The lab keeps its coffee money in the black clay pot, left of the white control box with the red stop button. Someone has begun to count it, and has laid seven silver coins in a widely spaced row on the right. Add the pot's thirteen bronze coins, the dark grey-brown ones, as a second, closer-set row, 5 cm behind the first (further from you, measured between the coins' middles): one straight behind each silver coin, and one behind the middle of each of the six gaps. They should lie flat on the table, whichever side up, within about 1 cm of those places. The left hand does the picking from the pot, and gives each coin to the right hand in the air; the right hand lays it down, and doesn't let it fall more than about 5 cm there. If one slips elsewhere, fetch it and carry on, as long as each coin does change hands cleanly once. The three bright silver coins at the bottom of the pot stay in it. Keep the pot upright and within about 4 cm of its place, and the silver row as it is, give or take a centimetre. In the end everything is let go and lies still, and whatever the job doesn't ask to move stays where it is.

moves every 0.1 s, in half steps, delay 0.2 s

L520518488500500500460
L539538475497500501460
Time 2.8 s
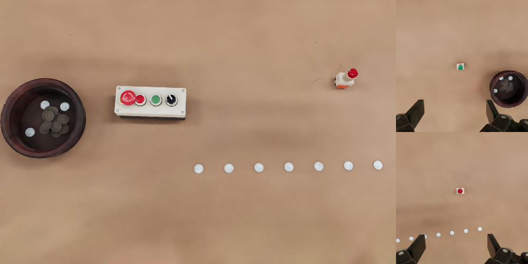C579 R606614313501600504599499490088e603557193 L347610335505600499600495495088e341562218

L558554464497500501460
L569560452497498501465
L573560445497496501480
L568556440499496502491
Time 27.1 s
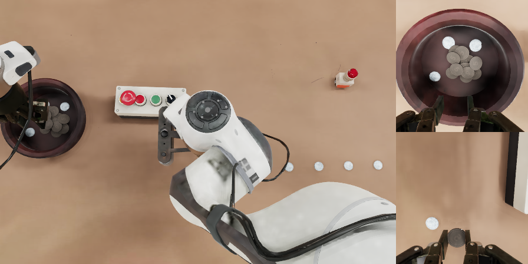C579 R509713280499600499499501600028e568571212 L409697292504597477600497503038e355565222

R481514506 L504508529504504506500
R480514508 L505508525502504505500
R480510508 L505508516
R479506507 L504506509
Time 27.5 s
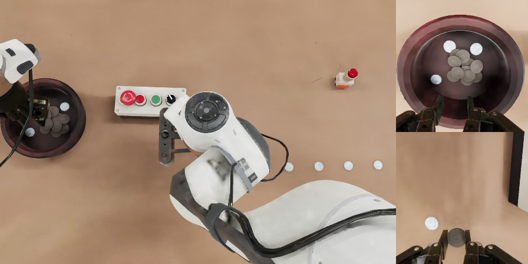C579 R510715279500600498499502600028e567572213 L409697294502598478600499501038e356565223

R479502507 L501502503
R479500505
R479500505 L496496498
R479500505 L496494498
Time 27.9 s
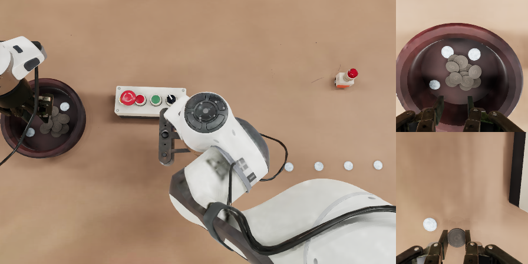C579 R510716280500600498499502600028e566573214 L410698296500597478600500501038e357567225

R482500504 L497494496
R489500504 L497494496
R496502503 L497494496
L497494496
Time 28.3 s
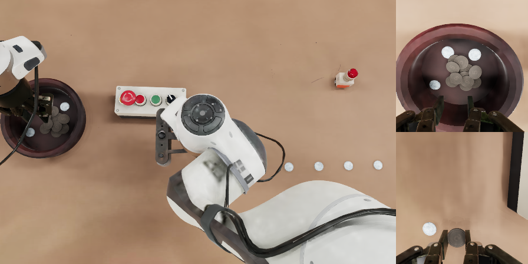C579 R507716280500600500499500600028e566573213 L410698296500597478600500501038e357567226

L497496496
L497496496
L497498496
L497500496
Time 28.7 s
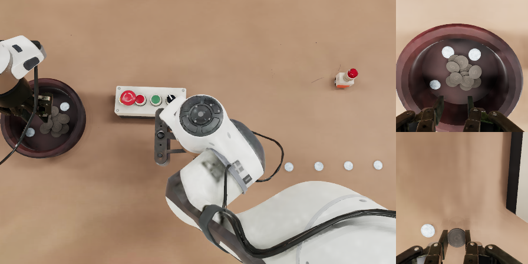C579 R507717281500600500499500600028e565573213 L410698296500597478600500501038e357567225

L497502496
L497502496
L497502496
hold
hold
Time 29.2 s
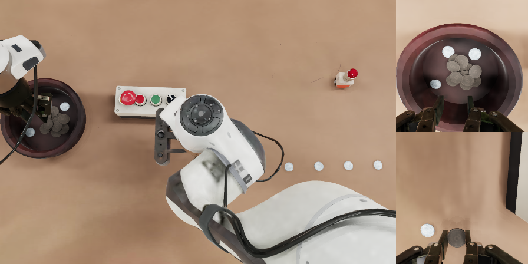C579 R507717281500600500499500600028e565573213 L410698296500597478600500501038e357567225

hold
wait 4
R499502497 L496508500507514495500
R499506497 L488512501514528489500
R499508497 L485518499520540483500
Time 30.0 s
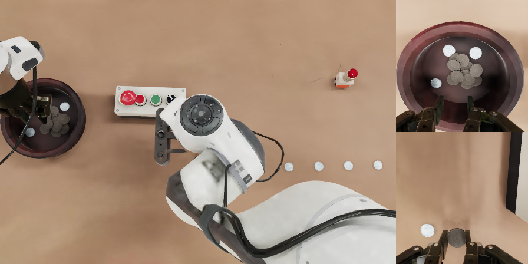C579 R507717281500600500499500600028e565573213 L410698296500598478600500500038e357566224

R499512497 L479518496522546482500
R499514497 L480516495523548480500
R499516497 L486514493523550480500
R497514496 L492514494522550479500
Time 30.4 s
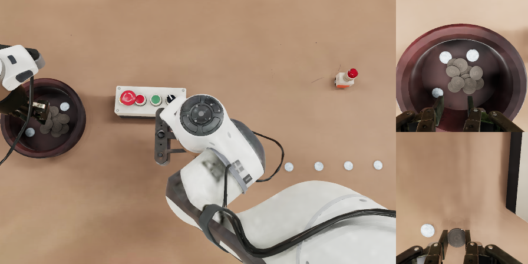C579 R507717281500600500499500600028e565573213 L407701296504599487598493479038e355564221

R497514496 L497514492522550478500
R497512496 L503514495521548477500
R498512499 L505514494521548477500
R498512499 L506514496521546477500
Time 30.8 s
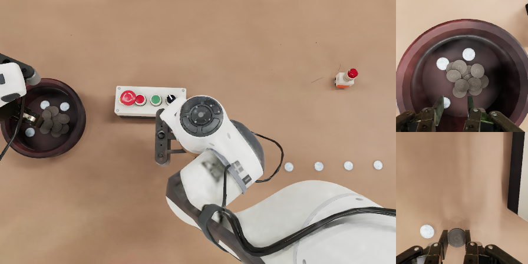C579 R507718280500600500499500600028e564574214 L405704296511599497588489454038e353563219

R498512499 L508514497522546478500
R498510499 L510514498522546478500
R498510499 L510514498522546478500
R498508499 L513522502518538482500
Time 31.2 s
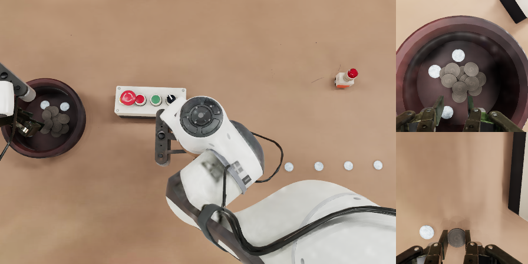C579 R508718280500600500499500600028e564574214 L406706296521598503575486435038e352562218

R496508498 L513530504513528487500
R498508499 L519534507510518489500
R500506500 L522536509506512492500
L524534510504508493500
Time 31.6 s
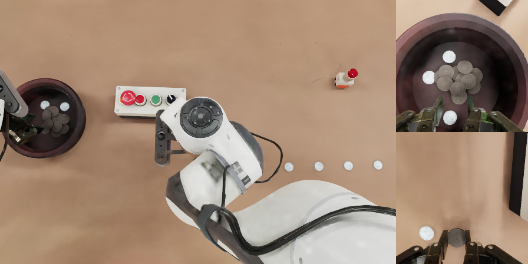C579 R507719280500600500499500600028e564574214 L405709295529595507559488420038e351563219

L522530509501504494500
L521522511501500494500
L522518513501500494500
L521514515501498494500
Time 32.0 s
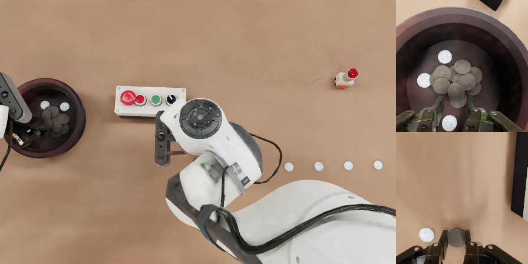C579 R507720280500600500499500600028e564575214 L406712294530595508556489418038e351564223

L521512515499498493500
L521512515499498493500
L521512515499500493500
L521510515501500494500
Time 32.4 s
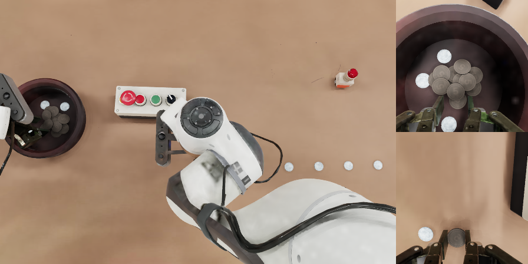C579 R507720280500600500499500600028e564575215 L406713294530595508556489418038e351565224

L523510516501500494500
L523510516499498493500
L521512515499498493500
L520512514
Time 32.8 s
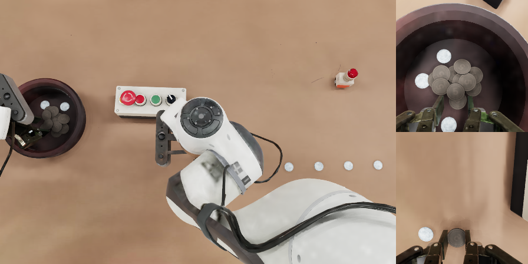C579 R507720280499600500499500600028e564575215 L407714294530595508556489418038e351565225

L514512512
L510508507
L508506506
L506502505
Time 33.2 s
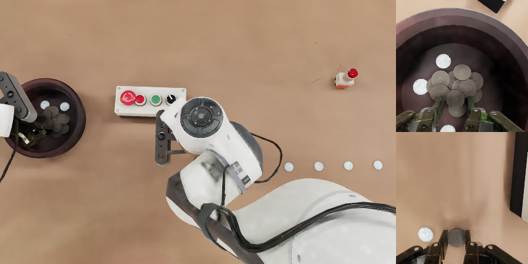C579 R507720280499600500499500600028e564575215 L408715295532595508556488418038e351566227

L506502505
L506502505
L505502503
L505502503
L505502503
L505502503
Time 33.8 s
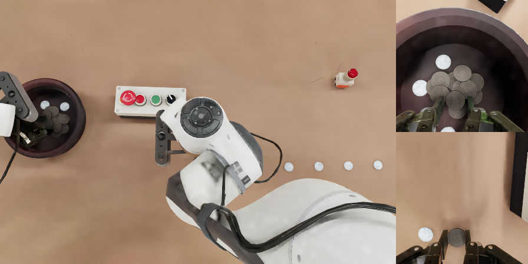C579 R507720280499600500499500600028e564575215 L409716296532594508556488418038e351567227

L503502504
hold
hold
hold
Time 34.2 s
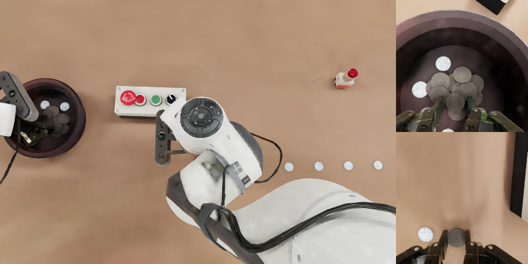C579 R507720280499600500499500600028e564575215 L409716296533594508556488418038e351567228

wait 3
R501498498501500498514 L501502498499500502462
R501498498501500498510 L501502498499500502462
R501498498501500498510 L501502498499500502462
L500502496499500502473
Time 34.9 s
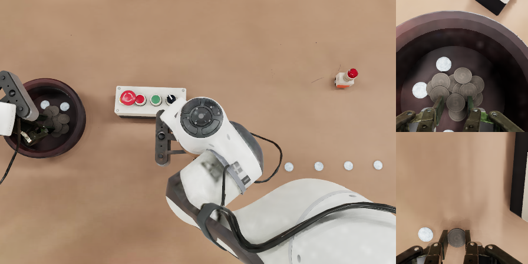C579 R507720280499600500499500600034e564575215 L409715297533594508556488418027e351567228

L500502496499500502473
L500502496499500502473
L500502496
L500502496
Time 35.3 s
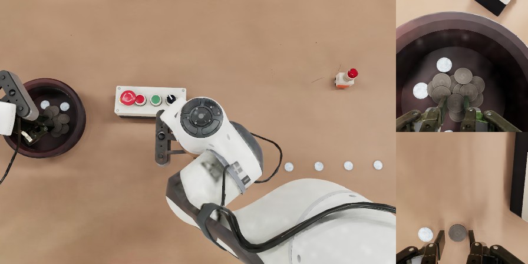C579 R507720280499600500499500600038e564575215 L409716297533594508556488418027e351567228

L500502496
L500502496
L500502496
R504500502 L500502496
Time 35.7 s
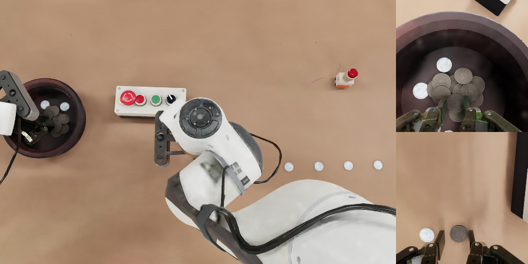C579 R507720280499600500498500600038e564575214 L409716297533594508556488418027e351567228

R504500502 L500502496
L500502496
L500502496
L500502496
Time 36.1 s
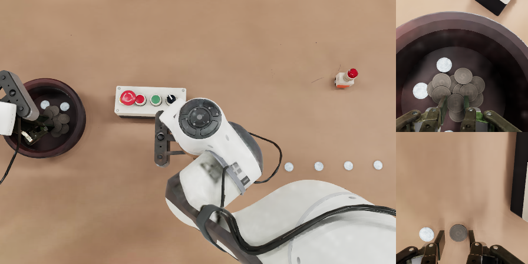C579 R507720280500600500499500600038e564575214 L409716297533594508556488418027e351567228

L500502496
R500494500500500500512 L497498496
R500488500499500502512 L496492496
R500466500499500502511 L492470494496496503490
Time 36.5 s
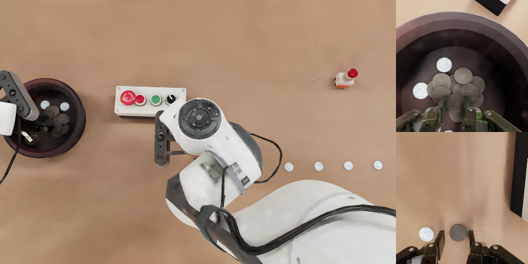C579 R507719280500600500499500600039e564574214 L409716297533594508556488418027e351567228

R500446500 L487446494496490504490
R500422500 L489424495495480506490
R500402500 L490406497493470510490
R501398498501502516500 L498396499494466513490
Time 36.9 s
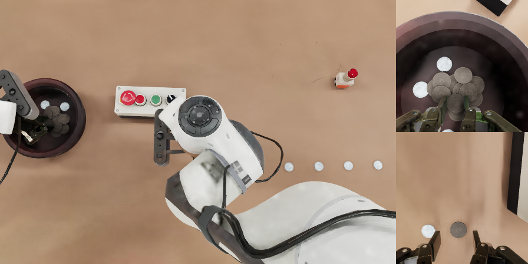C579 R507714280500600500499500600050e567572212 L409714297531595507559487421027e352566225

R501400498501502534500 L504394497494462513490
R509408496501502547500 L512388495488468496490
R519416494501502556500 L517386493484476479490
R525420495504502558500 L523388489479482465490
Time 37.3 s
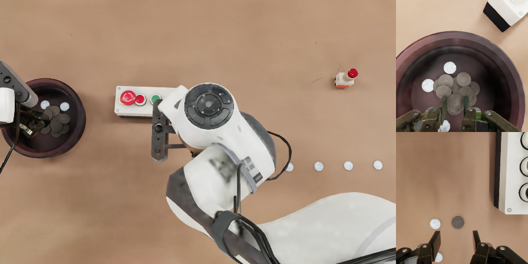C579 R506700281492600501500500600050e574567208 L411704297526596508571486431027e352562217

R527420496506502559500 L532390489479484458490
R526420497507502557500 L544394488480486456490
R525422499508502555500 L555398488479488453490
R525424504509504554500 L568404485479488453490
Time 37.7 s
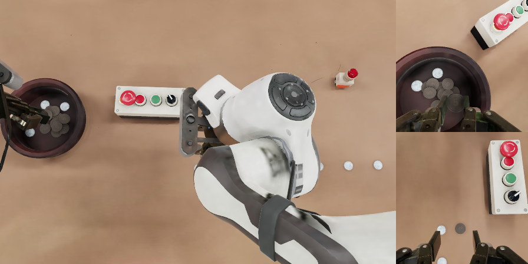C579 R508687281460592499502501600050e586561201 L417689296543590501575465443027e350559209

R523428503508504555500 L578408483480488452490
R521434504507502553500 L581416485481488453490
R520438505508502551500 L582422483482488455490
R518452509507504539500 L564438488488492465490
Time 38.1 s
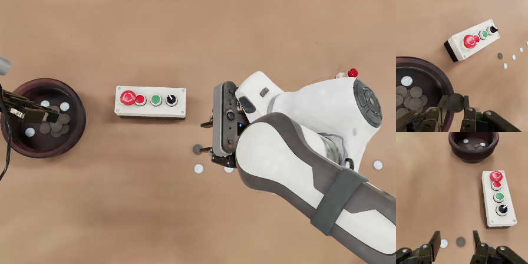C579 R509676281436577502503500600050e594558195 L429678293563578494568442455027e349558207

R513456509507504539500 L569444488488492465490
R509458509506506541500 L581446487488490465490
R506464510506506537500 L575452488489492468490
R506466514508506538500 L582456488488492467490
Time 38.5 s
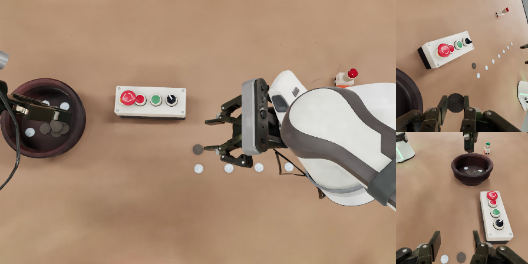C579 R510670281423564502503500600050e598557193 L438672291574567493560429463027e350559207

R501464516509508540500 L588456490487492464490
R501468516508508538500 L580460493488492467490
R497474519508508538500 L585462496488492465490
R493478523507508539500 L589462496488490462490
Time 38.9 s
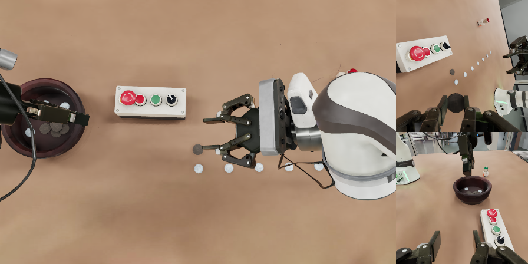C579 R508664280411545503504501600050e599557193 L451667288585552492548417473027e351559210

R492486525507510535500 L580464497490492466490
R482498531506510537500 L584466497488490465490
R473504536505510538500 L589464500488490462490
R473512536506510532500 L578466501490490466490
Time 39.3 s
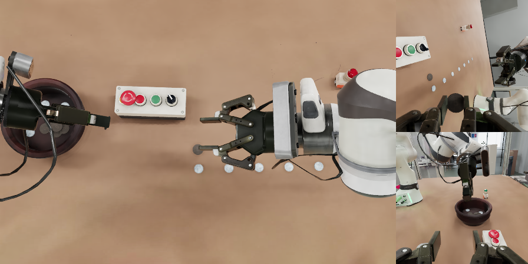C579 R506657279404527504504501600050e599558195 L462664286592538493536408482027e353561214

R457520541506510528500 L582470501488490465490
R444522546507512526500 L580470505488488465490
R441518546507512521500 L572470505489490468490
R444524544505510512500 L565472508491490469490
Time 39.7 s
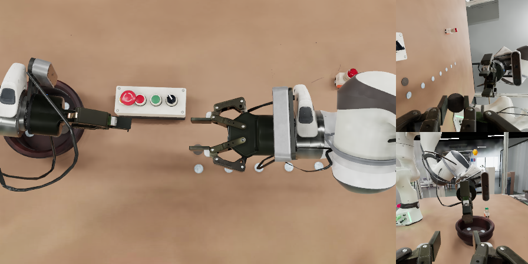C579 R500655279401509505505502600050e595559201 L474662285597522495521403491027e356564220

R453526539505508503500 L557472511492492471490
R462524539504508500500 L550472512494492472490
R470520537507508499500 L543474513496492478490
R475522537505510498500 L537474512496492480490
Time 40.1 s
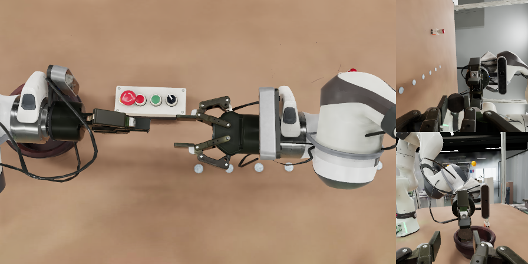C579 R494656281400503505506503600050e590561205 L482661284599511497511401497027e359567225

R480524535505510498500 L529474510499492484490
R478526534505510498500 L518472509502494487490
R476528535504510496500 L511472510503496490490
R473528536504510496500 L506472510504496493490
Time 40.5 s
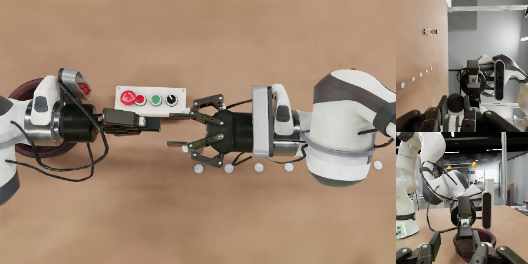C579 R491655281400502505505502600050e589561206 L487661285600503499503400502027e361570229

R471530535504510496500 L504472509504496493490
R476530535504510496500 L504474509504496493490
R483532534504510496500 L502478505503496495490
R487532534504510496500 L498484504
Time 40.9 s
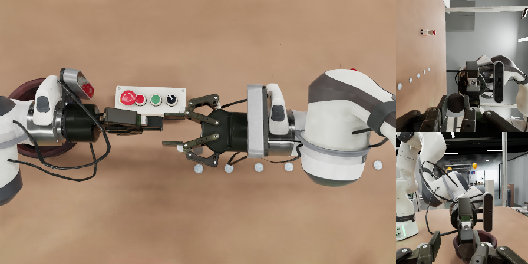C579 R488654281400501505505502600050e588562207 L487659285600501500501400501027e361570230

R488532532505510494500 L499486502
R489534530505510494500 L498488499
R489536530505510494500 L499490497
R490532524503508495500 L496494498
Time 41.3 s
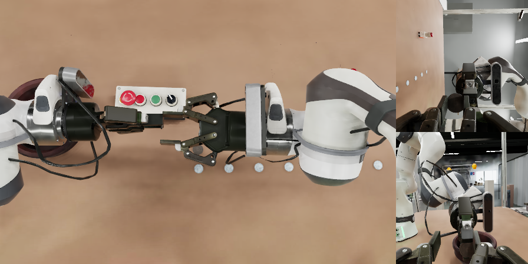C579 R488654282400501506506502600050e587562207 L488658286600500501500400501027e361570230

R493524519 L496498498
R497510514 L494502499
R504498511 L493504501
R506490505 L494506499
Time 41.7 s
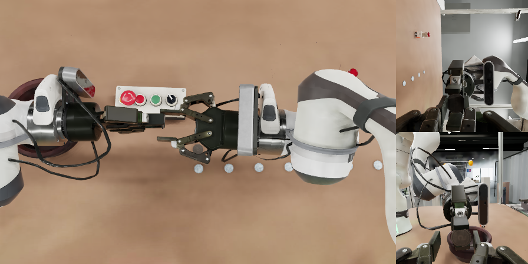C579 R486660285400504509509500600050e585563209 L488657286600499501499400500027e360570229

R508488502 L495506497
R507490499 L495506497
R508490497 L496506496
R506490496 L497504496
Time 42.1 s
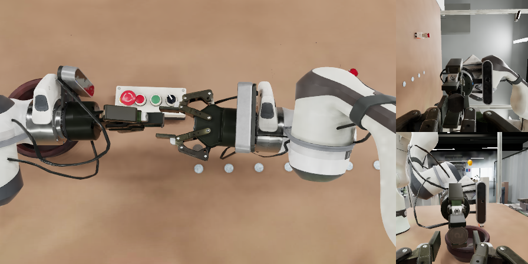C579 R486660286401504509509500600050e585564210 L488657286600499502499400500027e360570229

R505490494 L496502498
R504490493
R502492492
R503496490
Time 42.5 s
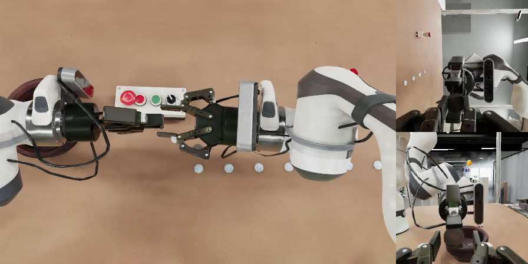C579 R486659287401504510510500600050e585564210 L487657286600499501499400500027e360570229

R503500490
R504502493
R504502496
hold
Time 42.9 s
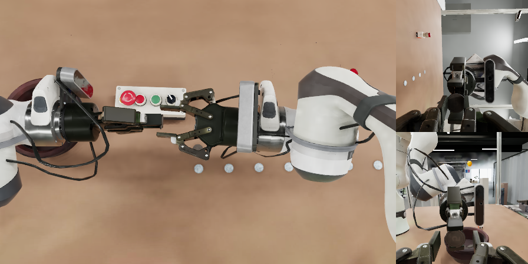C579 R486658286401503510510500600050e585563209 L487657286600500502500400500027e360570229

hold
hold
hold
hold
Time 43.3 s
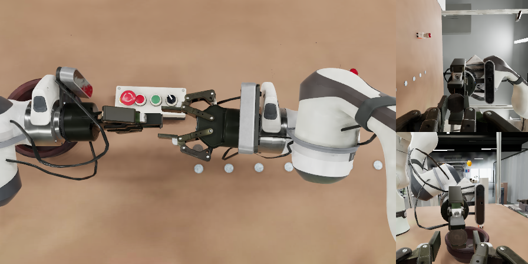C579 R487658285401504510510500600050e586563209 L487657286600500502500400500027e360570229

R498500499500498500460
R497500501500498500460
R497500501500498500460
R497500501500498500467
R497500501500498500472
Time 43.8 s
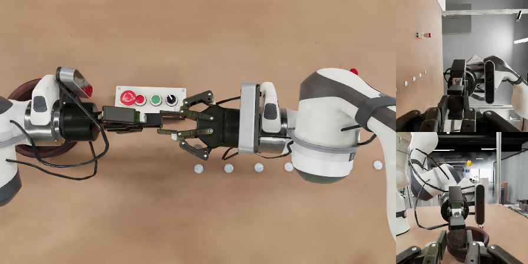C579 R487658286401504510510500599028e586563209 L487657286600500502500400500027e360570229

R497500501500498500472
R497500501500498500472
hold
L503500499500502500514
L502500501502502501511
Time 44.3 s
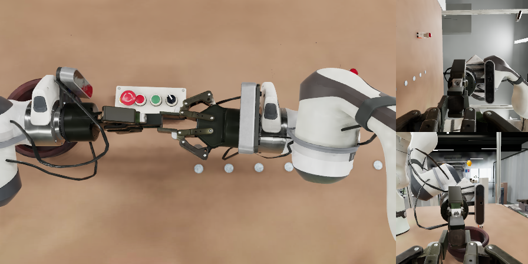C579 R487658286401504510510500599028e586563209 L487657286600500502500400500027e360570229

R524502496500498491490 L470502501500502509511
R552504495499498484490 L441504502499504515507
R562504497500502482490 L432502502500504518500
R572502498499504470490 L413502499499504529500
